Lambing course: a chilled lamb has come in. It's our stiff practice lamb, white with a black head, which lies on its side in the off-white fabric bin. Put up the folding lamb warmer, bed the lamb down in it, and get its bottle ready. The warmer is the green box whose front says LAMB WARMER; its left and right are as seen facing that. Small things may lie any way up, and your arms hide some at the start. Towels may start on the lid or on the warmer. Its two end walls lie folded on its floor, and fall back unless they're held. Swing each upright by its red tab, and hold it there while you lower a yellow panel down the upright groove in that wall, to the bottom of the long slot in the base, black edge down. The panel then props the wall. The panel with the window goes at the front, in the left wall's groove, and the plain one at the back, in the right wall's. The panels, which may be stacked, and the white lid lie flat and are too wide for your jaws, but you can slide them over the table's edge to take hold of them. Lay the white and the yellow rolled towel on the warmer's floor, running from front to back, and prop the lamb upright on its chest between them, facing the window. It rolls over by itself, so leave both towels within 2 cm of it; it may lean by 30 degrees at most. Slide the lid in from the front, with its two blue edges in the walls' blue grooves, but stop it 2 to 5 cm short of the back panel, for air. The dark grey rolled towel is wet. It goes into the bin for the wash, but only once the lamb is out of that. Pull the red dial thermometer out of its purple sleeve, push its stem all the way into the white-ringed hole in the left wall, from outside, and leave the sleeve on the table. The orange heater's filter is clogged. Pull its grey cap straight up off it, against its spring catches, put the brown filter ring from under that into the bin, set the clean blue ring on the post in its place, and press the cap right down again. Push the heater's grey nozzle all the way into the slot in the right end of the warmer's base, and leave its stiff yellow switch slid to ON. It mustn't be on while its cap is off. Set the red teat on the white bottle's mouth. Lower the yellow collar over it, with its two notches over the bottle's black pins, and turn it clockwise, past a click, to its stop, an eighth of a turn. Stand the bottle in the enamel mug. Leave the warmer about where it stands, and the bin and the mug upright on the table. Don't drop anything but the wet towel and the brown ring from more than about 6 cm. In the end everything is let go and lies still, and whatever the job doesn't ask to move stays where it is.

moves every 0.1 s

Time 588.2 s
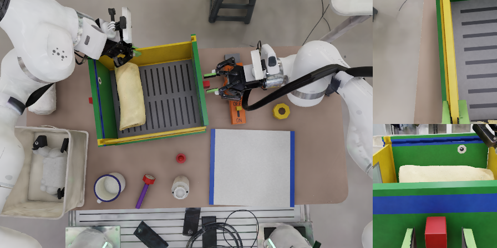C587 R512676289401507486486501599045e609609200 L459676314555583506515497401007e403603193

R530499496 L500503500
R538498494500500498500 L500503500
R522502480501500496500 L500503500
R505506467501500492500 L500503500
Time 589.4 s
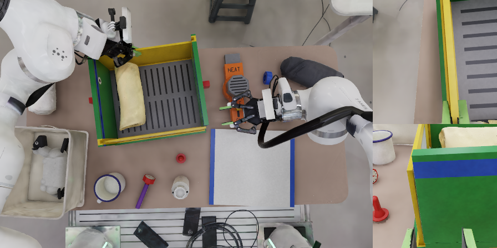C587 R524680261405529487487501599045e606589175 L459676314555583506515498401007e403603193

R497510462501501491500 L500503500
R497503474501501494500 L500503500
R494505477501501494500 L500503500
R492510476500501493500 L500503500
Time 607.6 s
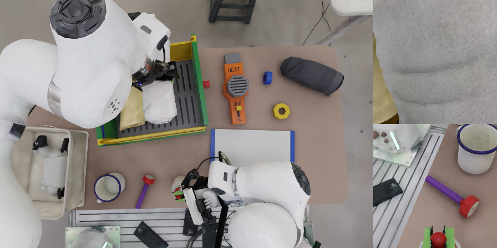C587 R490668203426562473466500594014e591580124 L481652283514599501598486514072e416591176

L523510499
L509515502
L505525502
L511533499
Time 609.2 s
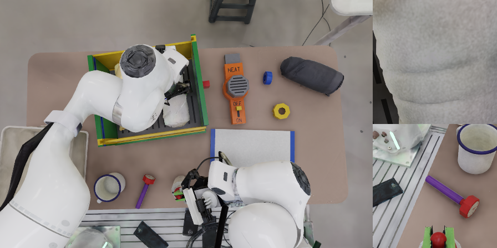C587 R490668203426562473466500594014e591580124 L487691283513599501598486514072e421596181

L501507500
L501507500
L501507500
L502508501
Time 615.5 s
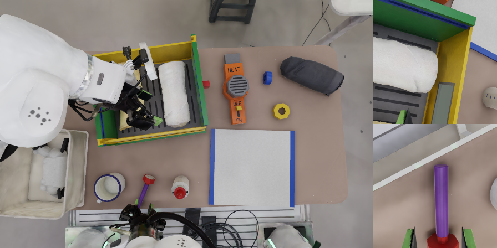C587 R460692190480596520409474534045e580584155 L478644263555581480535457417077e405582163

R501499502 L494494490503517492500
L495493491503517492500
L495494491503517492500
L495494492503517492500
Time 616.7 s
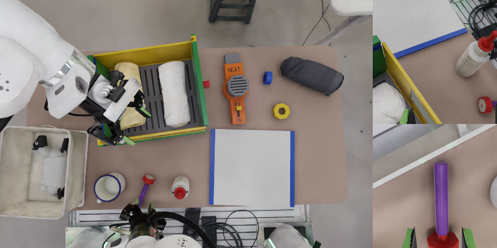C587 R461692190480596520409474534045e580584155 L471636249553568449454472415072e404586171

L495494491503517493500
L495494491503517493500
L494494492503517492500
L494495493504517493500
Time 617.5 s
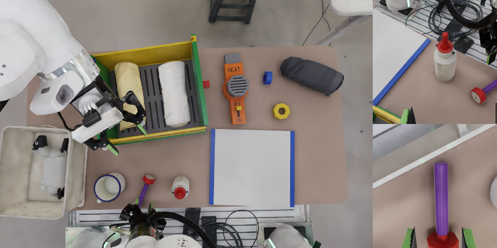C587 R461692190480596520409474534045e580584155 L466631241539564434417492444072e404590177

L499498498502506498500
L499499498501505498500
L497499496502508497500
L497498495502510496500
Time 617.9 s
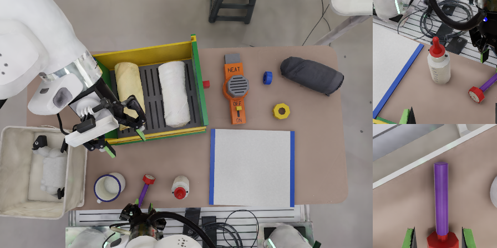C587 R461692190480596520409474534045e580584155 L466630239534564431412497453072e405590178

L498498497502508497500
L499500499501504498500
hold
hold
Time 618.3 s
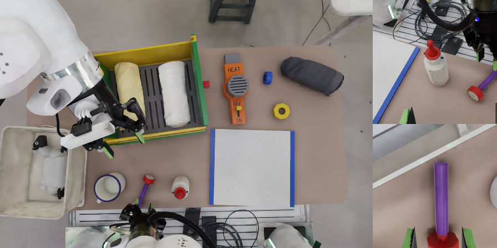C587 R461692190480596520409474534045e579584156 L465629239532564430409500458072e405591179

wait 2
R496512503
R492524507
R488533509499499500500
R488531510
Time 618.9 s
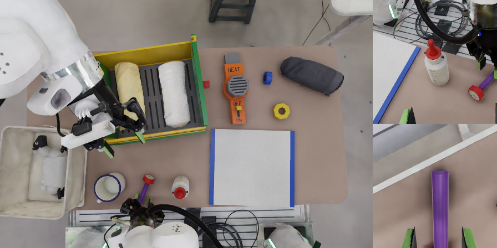C587 R458702193481596519409475533045e576588164 L465629239532564430409500458072e405591179

R491525507
R492523504
R495514503501500501460
R497505502501500501460
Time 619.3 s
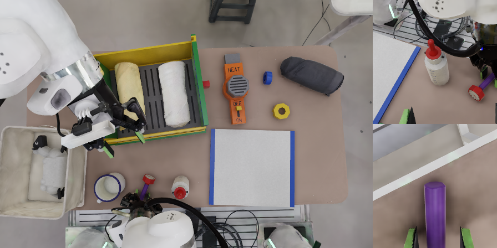C587 R456709194480596519409475533037e571592170 L465629239532564430409500458072e405591179

R499499500501500500460
R500500499500500500468
R500501500500500500477
R500501500500500500483
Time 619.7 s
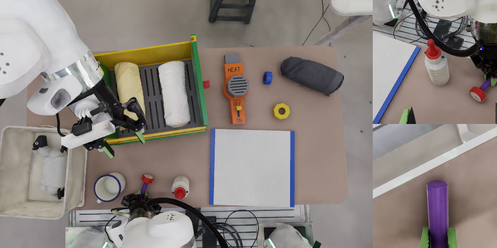C587 R456709194480596520409474533017e572592170 L465629239532564430409500458072e405591179

R500501499500500500483
R500501500500500500483
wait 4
R500486500
R500471500
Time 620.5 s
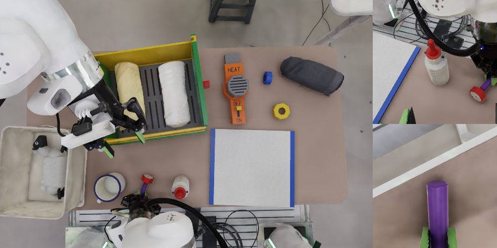C587 R455706195480596520409474533017e572591168 L465629239532564430409500458072e405591179

R501458500
R502459498
R501479498
R501494499
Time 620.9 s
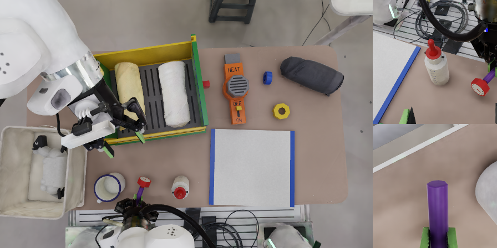C587 R456694194480596520409474533017e576587162 L465629239532564430409500458072e405591179

R501502499
hold
R500498500
R500498500
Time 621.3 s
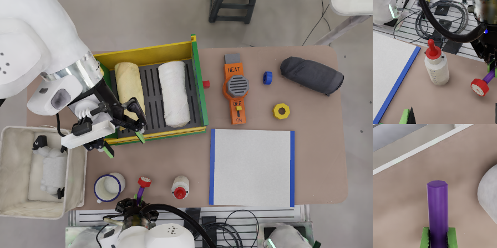C587 R455694194480596520409474533017e576587163 L465629239532564430409500458072e405591179

hold
hold
hold
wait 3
R505487504499494500490
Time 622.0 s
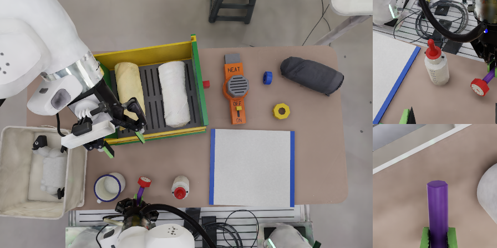C587 R456694195480596519408475531017e577587162 L465629239532564430409500458072e405591179

R510473509498489500490
R513468511498489500490
R513472508498488500490
R512473507497487500490
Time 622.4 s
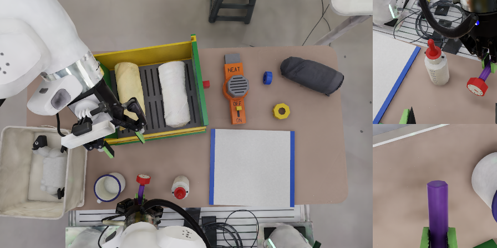C587 R460681199477596513404475515017e582583154 L465629239532564430409500458072e405591179

R513472511497488500490
R511471508498488500490
R510470508498487500490
R511471510498488500490
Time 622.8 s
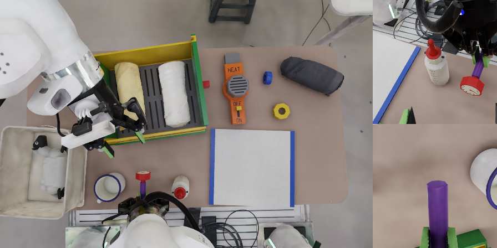C587 R465669203476597507403476498017e584581144 L465629239532564430409500458072e405591179

R511471511497488500490
R512470511497488500490
R512471510498489500490
R512470510498488500490
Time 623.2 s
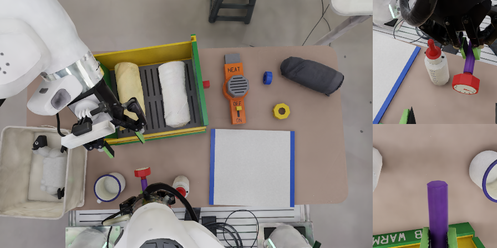C587 R469657207475597499405476481017e585581141 L465629239532564430409500458072e405591179

R511472510498488500490
R511472511497489501490
R506483506498493501490
R504489504499495500490
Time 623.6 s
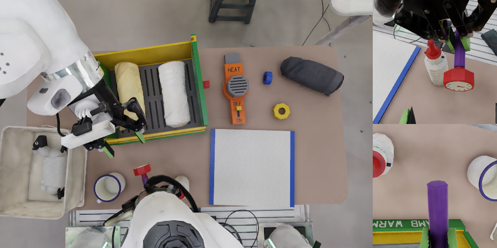C587 R473648210475597493408474469017e586580142 L465629239532564430409500458072e405591179

R504489504500495500490
R505485506499495500490
R505488506499495500490
R503492504499496500490
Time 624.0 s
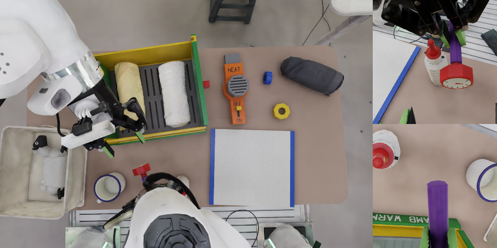C587 R475643212476597491411474463017e586580144 L465629239532564430409500458072e405591179

R503493504499497500490
R502493504
R502493504500498500490
R503494504500497500490
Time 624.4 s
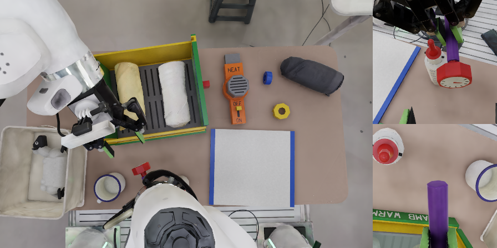C587 R476641213476597489412474459017e586581145 L465629239532564430409500458072e405591179

R503495503
R501497503
hold
hold
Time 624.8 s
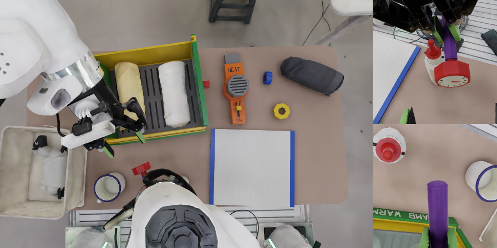C587 R476640213476597489413474459017e586581146 L465629239532564430409500458072e405591178

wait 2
L504508490499500500500
L508515481498500499500
L508513483
L506510487
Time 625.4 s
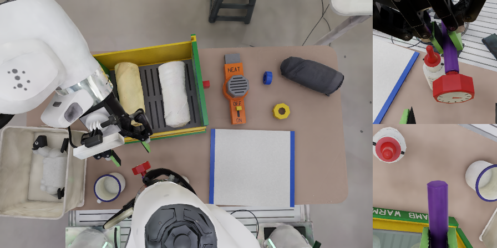C587 R476640214476597489413474459017e586581146 L468634233532563429409500458072e405588173

L504508489
L506511487499499500500
L505507491
L503504494
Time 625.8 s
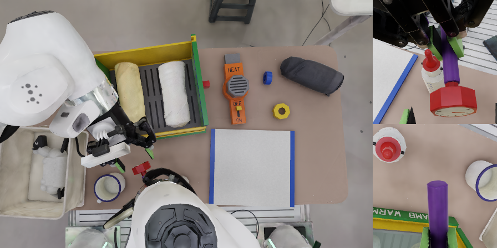C587 R476640214476597489413474459017e586581146 L469637229533563429409499458072e405586170

L503504494
L504505493
L504504494
L503503495
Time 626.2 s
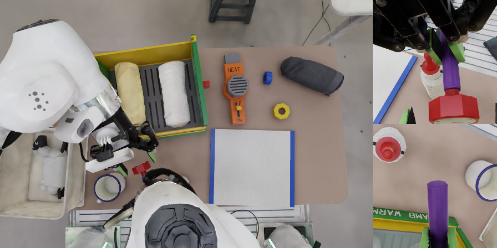C587 R476640214476597489413474459017e586581146 L470639227533563429409499457072e405585168

L503504495
L503504495
L502502497500500499460
L501499499500500499460
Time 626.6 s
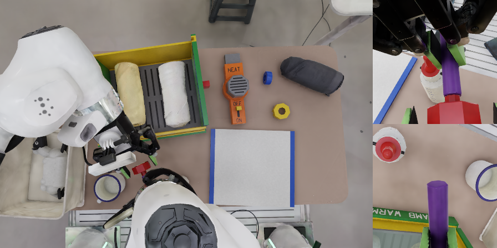C587 R476640214476597489413474459017e586581146 L471641225533563429409500458064e405584166

L500499500499500500460
L500499500499500500460
L500499500500500500460
L501499501500500500460
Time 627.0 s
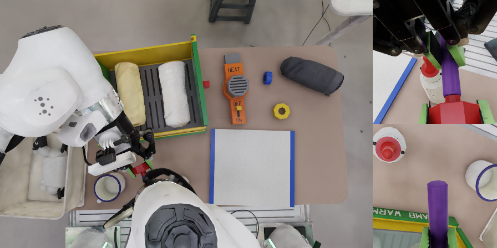C587 R476639214476597489413474459017e586581146 L471640225533562429409499458043e405584167

L501499501500500500460
L500499500500500500460
L500499500
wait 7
R501501498 L499500504
R502501496 L497500508
R505501490 L493500517
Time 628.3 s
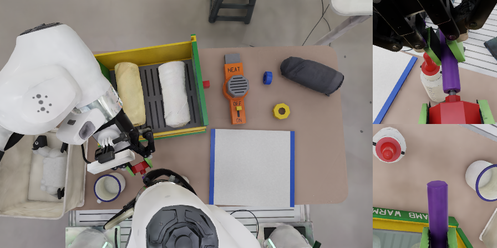C587 R477639213476597489413474459017e586581144 L470640227533562429409499458043e405585168

R507501484 L490501523
R508500483 L489501525
R506499487 L491502520
R505498492 L494503515
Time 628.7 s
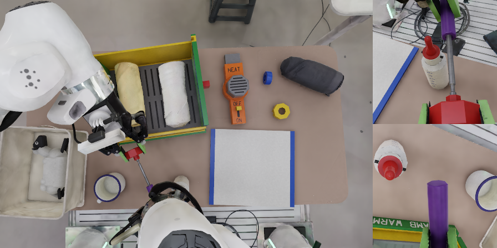C587 R479640207477597489413474459017e587580137 L466640235533562429410500457043e405589175

R503499496 L496503508
R503498496 L496503507
R503498496 L496503507
R503498495e505499498 L496503509
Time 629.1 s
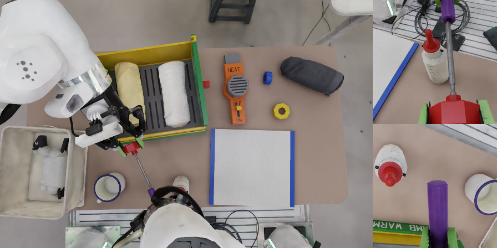C587 R480640205476597489413474459017e587580134 L465640239533562429410500457043e405590178

R503499496e506499499 L496503508
R503500498 L496502507
R503500499 L495501506
R503499498 L496502505
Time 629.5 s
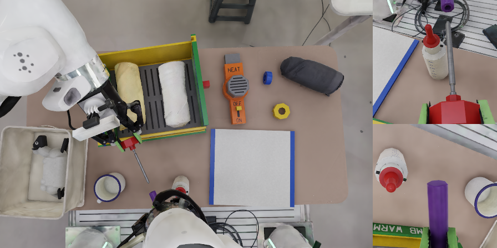C587 R481640203477597489413474459017e589580134 L464640241533562429410500457043e405592180

R502499499 L498502503
L499503501
R501499502 L499502500
R500499502 L499502500
L499502500
L499503500
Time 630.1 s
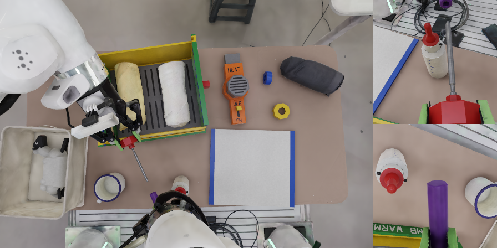C587 R481640203476597489413474459017e589580133 L463640242533562429410500457043e404592181

L500502500
hold
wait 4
R510505510500505500490 L488502506501495499490
R520510520500510500490 L476504513503490498490
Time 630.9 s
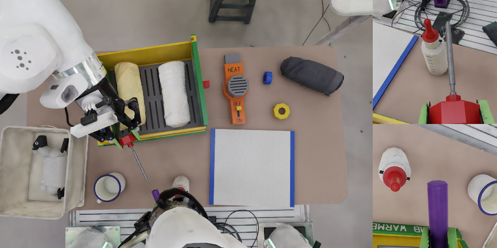C587 R483641206476597490411474463017e589580132 L461641244536563431411500454043e404592180

R526514525500512500490 L468504516503487497490
R515509513500507500490 L481502507502492498490
R514508513501507500490 L487503508502493499490
R519509518501510500490 L483505512503490499490
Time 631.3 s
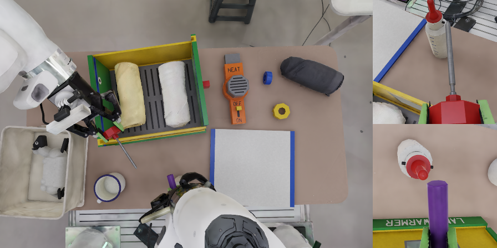C587 R491645214475597493407475475017e590580131 L451643249546565439418504442043e400589176

R526514525501512500490e508499499 L470504516504487498490
R515509514500508500490e508499503 L480502508502492498490
R514508513500508500490 L486504508502492498490
R518509518500510500490 L484507512503490498490
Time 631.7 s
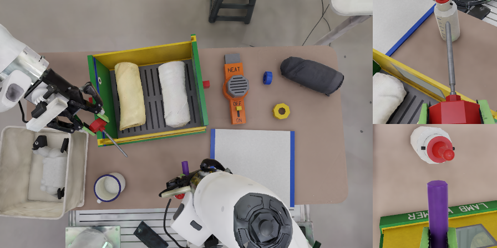C587 R499649222475597497404475489017e592579131 L442644254555566449427508432043e397586172

R526513525501512500490 L470508516504487498490
R515509515500507500490 L480503507502492498490
R514508513501507500490 L488504509502493498490
R519509518501510500490 L484508513503490498490
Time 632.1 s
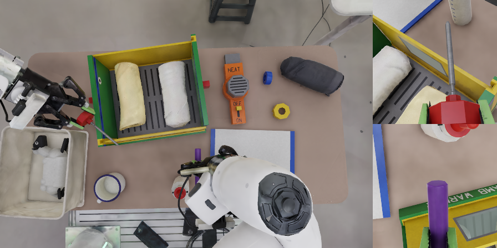C587 R506653230475597501403475501017e592579131 L433647259563567460437512423043e394585169

R527514525501512500490 L471510516504487498490
R515509515500508500490 L481505507502492498490
R513507514500508500490e504499506 L487506508502493499490
R518509518500510500490 L484510513503490499490
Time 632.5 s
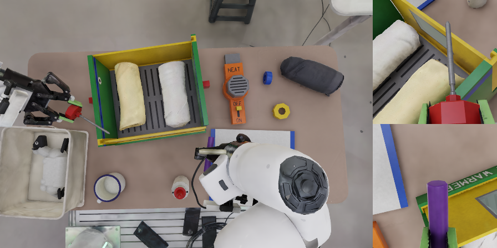C587 R514657238475597504404475515017e593579132 L424650264568567472449517416043e392584167

R526514525500512500490 L473513515504487498490
R515510515500508500490 L483508506503492498490
R515508513501508499490 L487508508503492499490
R521509515501511499490 L483511513503489498490
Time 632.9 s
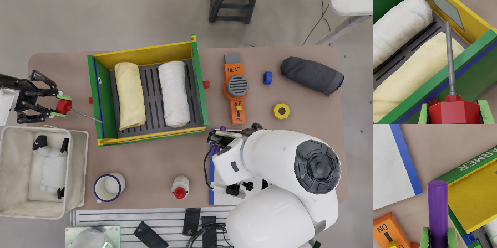C587 R522661245476597508407475528017e593579135 L415654268573567485461521410043e391583164

R530514521501512500490 L473516515503487497490
R516509512500507500490 L484510507502493498490
R515508509500507500490 L488510510503493499490
R521510511500511500490 L483513514503489499490
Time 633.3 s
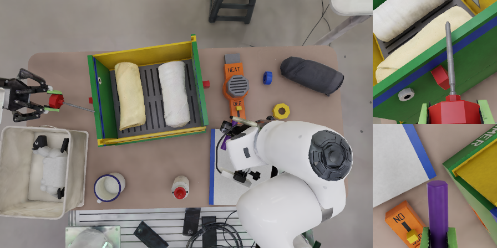C587 R531665251477597511412475541017e593579136 L407659273575566497474526407043e389583164

R532514516501513500490 L472520514504486498490
R531514514501512500490 L474520512504487497490
R529513511501513499490 L478518515504487498490
R531513510500513499490 L478519514504488498490
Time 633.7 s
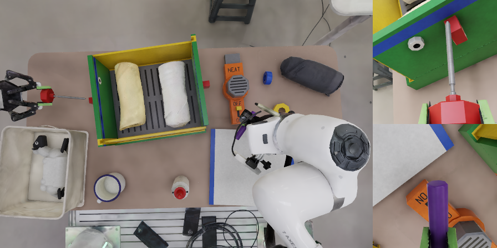C587 R544671257480597515421475557017e594579137 L395667279576564516493531405043e387583163

R532513507500512500490 L479519515504488498490
R532513506501512500490 L481519515504487498490
R533513505501513500490 L483519516504487498490
R532513502501513499490 L502513512503492498490
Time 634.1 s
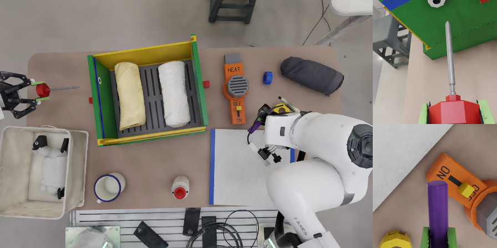C587 R557677260483597519433475570017e594579137 L388675284573560532510536407043e386583164

R533512500500512500490 L519507509501496499490
R534512499501512500490 L529502508501497500490
R521507499501507500490 L517501505
R520507499501507499490 L503501499
